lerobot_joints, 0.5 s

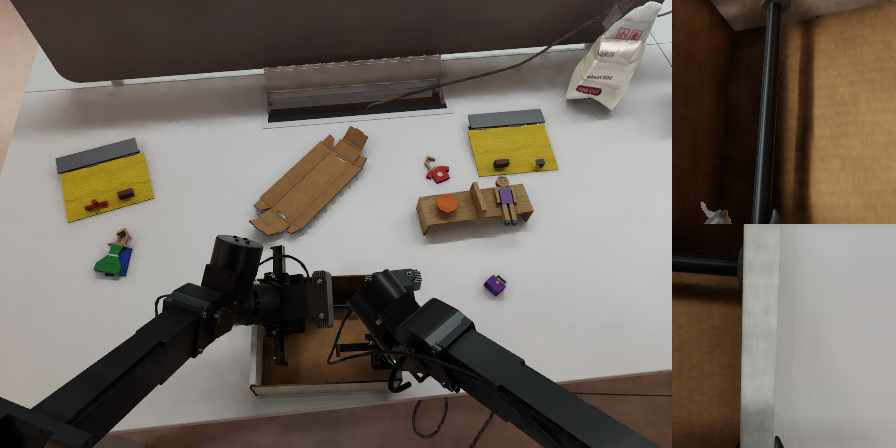R joints 35 110 79 -45 10 36, 349 -91 44, 28 -1 -96, -3 -100 0, 9. L joints -21 122 81 -14 32 67, 428 21 31, 21 -69 -69, -95 3 -32, 15. Camera 155 7 756, 50 -3 -87, -8 -100 0
{"right_j1.pos": 35.3, "right_j2.pos": 110.0, "right_j3.pos": 79.3, "right_j4.pos": -44.5, "right_j5.pos": 10.4, "right_j6.pos": 35.9, "right_grip.pos": 10, "left_j1.pos": -21.3, "left_j2.pos": 122.0, "left_j3.pos": 80.9, "left_j4.pos": -13.9, "left_j5.pos": 32.1, "left_j6.pos": 66.9, "left_grip.pos": 17}

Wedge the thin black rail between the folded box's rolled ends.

{"right_j1.pos": 35.1, "right_j2.pos": 110.1, "right_j3.pos": 78.8, "right_j4.pos": -45.2, "right_j5.pos": 11.3, "right_j6.pos": 36.0, "right_grip.pos": 0, "left_j1.pos": -21.1, "left_j2.pos": 122.1, "left_j3.pos": 80.7, "left_j4.pos": -14.2, "left_j5.pos": 32.5, "left_j6.pos": 67.0, "left_grip.pos": 16}
